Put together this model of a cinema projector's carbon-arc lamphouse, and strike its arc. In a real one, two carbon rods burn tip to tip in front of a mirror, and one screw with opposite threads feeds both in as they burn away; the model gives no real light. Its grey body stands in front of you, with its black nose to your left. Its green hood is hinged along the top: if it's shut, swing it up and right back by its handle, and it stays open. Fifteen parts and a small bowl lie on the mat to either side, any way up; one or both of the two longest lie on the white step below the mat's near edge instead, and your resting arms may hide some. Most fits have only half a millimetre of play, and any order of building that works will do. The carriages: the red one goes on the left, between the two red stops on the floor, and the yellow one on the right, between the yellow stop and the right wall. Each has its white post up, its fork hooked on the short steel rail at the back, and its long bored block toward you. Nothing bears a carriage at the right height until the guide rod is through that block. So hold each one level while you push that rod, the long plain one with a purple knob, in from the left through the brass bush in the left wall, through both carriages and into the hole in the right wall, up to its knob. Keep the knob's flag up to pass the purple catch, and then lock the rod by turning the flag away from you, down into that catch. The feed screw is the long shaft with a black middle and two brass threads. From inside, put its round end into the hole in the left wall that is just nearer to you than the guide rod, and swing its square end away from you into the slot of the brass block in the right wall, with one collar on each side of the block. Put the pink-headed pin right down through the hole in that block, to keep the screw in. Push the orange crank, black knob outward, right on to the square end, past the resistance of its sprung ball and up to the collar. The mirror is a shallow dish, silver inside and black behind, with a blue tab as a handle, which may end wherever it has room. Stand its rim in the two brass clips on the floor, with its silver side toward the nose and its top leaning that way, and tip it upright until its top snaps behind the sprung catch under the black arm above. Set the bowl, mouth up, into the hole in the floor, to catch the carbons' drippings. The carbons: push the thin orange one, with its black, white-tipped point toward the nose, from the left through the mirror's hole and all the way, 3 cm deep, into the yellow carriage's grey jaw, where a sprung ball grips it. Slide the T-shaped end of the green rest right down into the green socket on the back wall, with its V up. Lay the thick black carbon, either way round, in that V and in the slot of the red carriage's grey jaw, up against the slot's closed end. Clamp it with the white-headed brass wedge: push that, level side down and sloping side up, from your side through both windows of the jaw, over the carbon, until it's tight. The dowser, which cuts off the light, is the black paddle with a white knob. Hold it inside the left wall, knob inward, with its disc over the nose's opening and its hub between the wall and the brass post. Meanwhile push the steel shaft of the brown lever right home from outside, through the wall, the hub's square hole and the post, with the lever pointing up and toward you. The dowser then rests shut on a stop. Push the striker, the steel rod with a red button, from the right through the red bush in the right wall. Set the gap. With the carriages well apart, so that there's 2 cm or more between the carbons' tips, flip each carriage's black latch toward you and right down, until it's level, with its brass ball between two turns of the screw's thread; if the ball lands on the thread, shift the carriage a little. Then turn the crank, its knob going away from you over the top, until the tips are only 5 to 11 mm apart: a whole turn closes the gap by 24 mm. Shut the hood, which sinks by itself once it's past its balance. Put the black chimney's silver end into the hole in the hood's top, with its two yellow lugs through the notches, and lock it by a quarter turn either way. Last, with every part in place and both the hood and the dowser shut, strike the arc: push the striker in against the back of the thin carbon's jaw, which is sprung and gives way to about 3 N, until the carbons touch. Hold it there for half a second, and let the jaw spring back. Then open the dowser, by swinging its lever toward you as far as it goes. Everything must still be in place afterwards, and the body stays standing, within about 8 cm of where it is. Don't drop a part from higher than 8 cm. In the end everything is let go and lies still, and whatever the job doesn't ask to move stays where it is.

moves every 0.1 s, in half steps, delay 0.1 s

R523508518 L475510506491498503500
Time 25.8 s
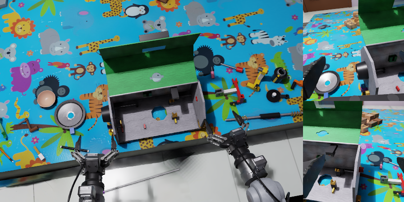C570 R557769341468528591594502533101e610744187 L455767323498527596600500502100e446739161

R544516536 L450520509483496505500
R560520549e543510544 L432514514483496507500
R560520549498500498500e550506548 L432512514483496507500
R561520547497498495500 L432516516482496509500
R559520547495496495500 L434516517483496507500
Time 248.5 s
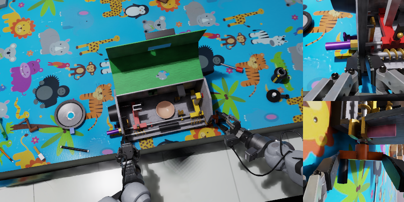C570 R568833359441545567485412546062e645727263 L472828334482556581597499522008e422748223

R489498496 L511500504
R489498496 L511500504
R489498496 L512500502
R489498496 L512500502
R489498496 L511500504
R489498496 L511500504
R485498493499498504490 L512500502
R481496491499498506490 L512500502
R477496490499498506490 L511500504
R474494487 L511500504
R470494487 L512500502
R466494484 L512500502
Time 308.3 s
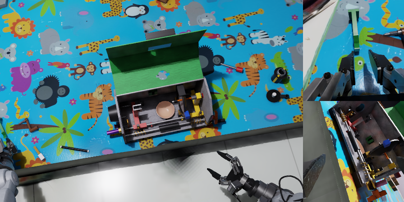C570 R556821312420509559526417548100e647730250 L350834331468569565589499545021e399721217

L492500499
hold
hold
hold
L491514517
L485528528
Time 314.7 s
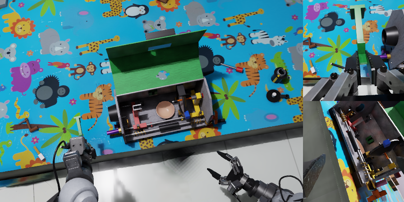C570 R556821312420509559526417548100e647730250 L444774319486572568598499521010e393704207

L560508517496498497491
L574510519494500497491
L552506517
L551508519498500498491
L557514522496500499491
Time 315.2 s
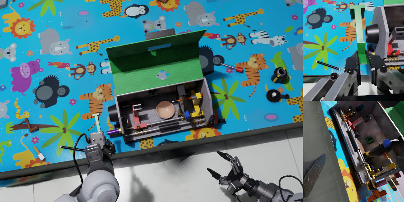C570 R556821312420509559526417548100e647730250 L457777322487575565598498522010e400723214

L570518527494502497491
L547512521
L544516526498500500491
L547526535496498499491
L558532541494500497491e543532568
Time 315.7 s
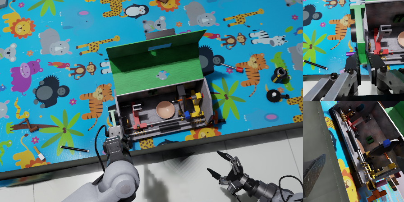C570 R556821312420509559526417548100e647730250 L471781327488577562598498522010e411737225

L537522531e523510555
L530522536498500502491
L533534542496500501491
L540540550494500499491
L526528537e522502547
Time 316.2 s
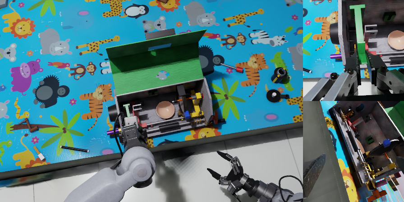C570 R556821312420509559526417548100e647730250 L483790337489580559598498521010e421743239

L526528537496500499491e520496548
L532534546
L537538553496500501491
L524528537
L526528539496498499491
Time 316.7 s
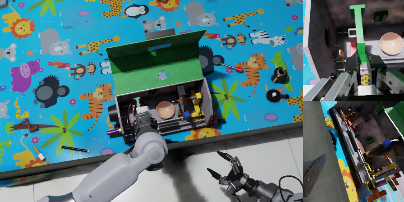C570 R556821312420509559526417548100e647730250 L491797346489582556598498521010e430745250

L533536544494500499491e532494550
L536538549e535492555
L521526540498498502491
L519522532
L519520532498500500491
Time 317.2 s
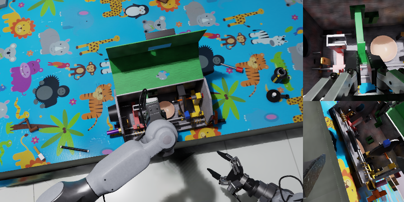C570 R556821312420509559526417548100e647730250 L499805355490584553598498522010e437745259

L517520529e516486533
L512516524498500502491e511484532
L509510520
L509506518498500500491
L507508516
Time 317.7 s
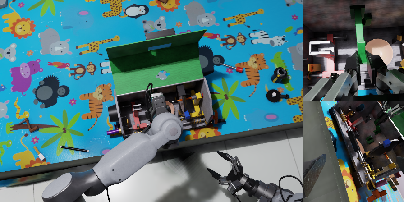C570 R556821312420509559526417548100e647730250 L502809360490585551598498522010e441744264

L507506516
L507506516e502484523
L507504516e502482525
L502500513
L501500506
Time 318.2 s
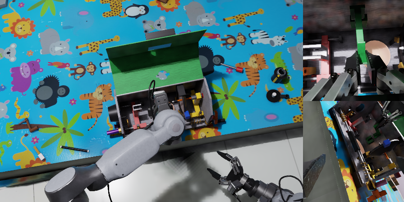C570 R556821312420509559526417548100e647730250 L504811362490586551598498522010e442742268

L501500504
L501498504
L499498504
L499498504
hold
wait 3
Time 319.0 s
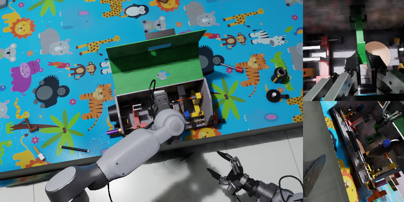C570 R556821312420509559526417548100e647730250 L504811363490586551598498522010e443742268

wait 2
L499504504
L499508506
L497510508500502500491
L497510508
L495512505
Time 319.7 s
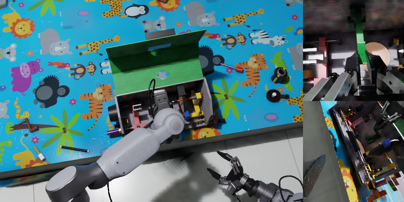C570 R556821312420509559526417548100e647730250 L505813364492586551598497521010e443741268

L495514503e494490509
L498514500e494490509
L496512501
L498516500
L498516500
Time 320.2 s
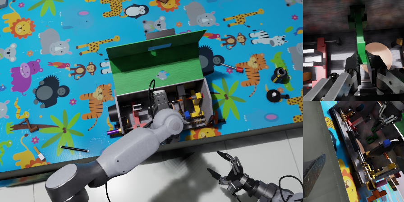C570 R556821312420509559526417548100e647730250 L504816365491586551598498521010e443740270

L498514500
L498514500
L498514500
L498516500
L498516500e499494506
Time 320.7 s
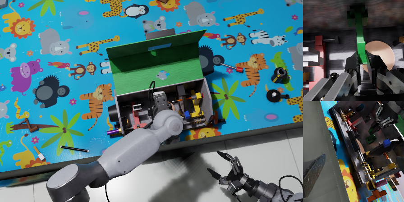C570 R556821312420509559526417548100e647730250 L504819365491586551598498521010e443741270

L498516500e499494506
L498508502
L500500500
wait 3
L500500500500500500514
L500500500500500500509
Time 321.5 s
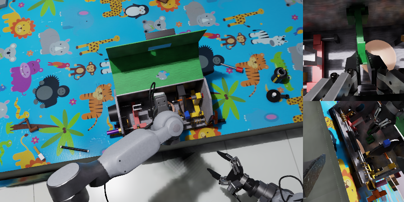C570 R556821312420509559526417548100e647730250 L504821365491586551598498521011e443740270

L500500500500500500506
hold
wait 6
L502476486
L507452473
L505436470
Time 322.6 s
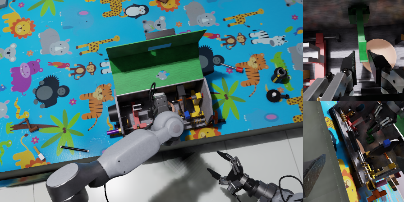C570 R556821312420509559526417548100e647730250 L504817362490586551598499521018e441739270

L499432471
L469422482
L447414491
L430406496
L432406494
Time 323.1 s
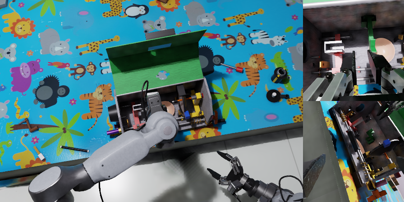C570 R556821312420509559526417548100e647730250 L495798356491586550598498521018e430734267

L432404494
L430404496e431436490
L430436496e432436484
L425466497
L439492487
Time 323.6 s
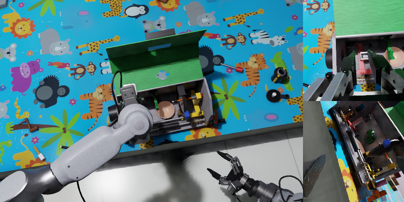C570 R556821312420509559526417548100e647730250 L479781355491586551598497521018e415723262

L443510490502498500500
L441524492506496499500e458472460
L433538486504494499500e459474454
L455524488
L457524490502496500500
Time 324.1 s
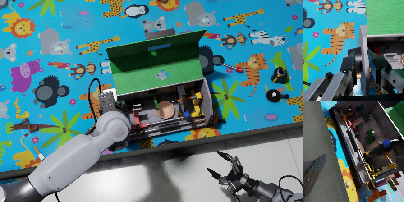C570 R556821312420509559526417548100e647730250 L463785353490584554597496523018e405717252

L447532491504496501500
L430542484504494501500
L454530486
L454530486500496500500
L447532491504496499500
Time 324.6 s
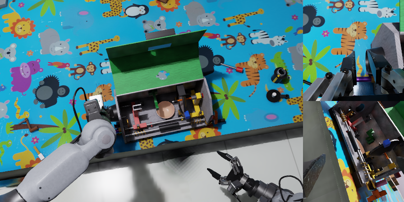C570 R556821312420509559526417548100e647730250 L452791352490582556597495525018e400715244

L426542485504494501500
L452532485
L453530488500496500500
L447530491504496499500
L426540485504492501500
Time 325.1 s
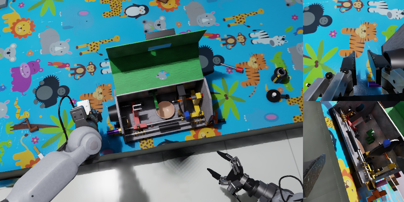C570 R556821312420509559526417548100e647730250 L438798351489579560596492528018e397713236

L452530485
L454530486500496502500
L445532490504496501500
L426542485504494501500e496502465
L450530485e498506475
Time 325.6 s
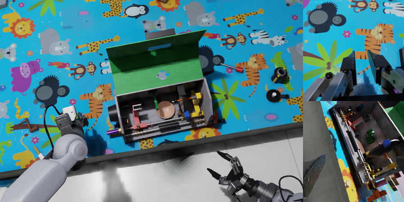C570 R556821312420509559526417548100e647730250 L425806349487577562595491531018e395711230

L449528487502494500500
L443528492504494499500
L426540485504492501500
L449526489
L452530485500496500500
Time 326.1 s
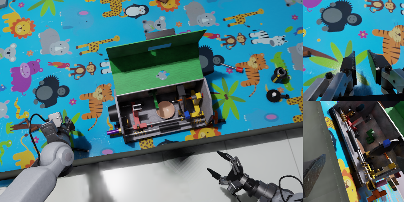C570 R556821312420509559526417548100e647730250 L413812348485575564593489535018e394711225

L443532488504496499500
L424540482504494501500
L448530485
L449528487502496502500
L443530490504496501500
